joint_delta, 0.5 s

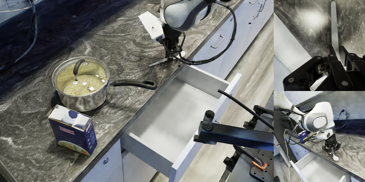R joints 0 22 -8 -122 3 144 115, 566 -77 18, -1 0 -100, 81 -59 -1, 16. Camera 226 634 699, 38 -55 -75, -83 -56 0

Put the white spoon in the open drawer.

R503353502360478500356485
